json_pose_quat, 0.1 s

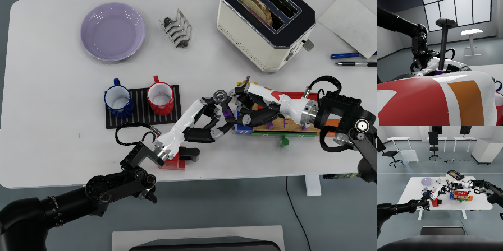R 399 -50 291, -25 97 -2, 95 24 -18, 15, tips -49 112 194, -57 151 212, -55 106 159, -75 108 152, -96 111 146. L 395 -66 271, -2 -89 46, 97 -14 -22, 15, tips 35 117 187, 39 167 196, 42 129 142, 58 138 132, 77 146 123. Camera 166 35 1075, 26 -1 -97, -3 -100 0
{"right": {"position": [0.399, -0.050, 0.291], "rotation": [0.591, -0.485, -0.522, -0.379], "gripper": 0.015, "thumb": [-0.049, 0.112, 0.194], "index": [-0.057, 0.151, 0.212], "middle": [-0.055, 0.106, 0.159], "ring": [-0.075, 0.108, 0.152], "little": [-0.096, 0.111, 0.146]}, "left": {"position": [0.395, -0.066, 0.271], "rotation": [0.514, 0.325, 0.407, -0.682], "gripper": 0.015, "thumb": [0.035, 0.117, 0.187], "index": [0.039, 0.167, 0.196], "middle": [0.042, 0.129, 0.142], "ring": [0.058, 0.138, 0.132], "little": [0.077, 0.146, 0.123]}}

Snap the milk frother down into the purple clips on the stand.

{"right": {"gripper": 0.000}, "left": {"gripper": 0.031, "thumb": [0.034, 0.113, 0.188], "index": [0.039, 0.171, 0.196]}}
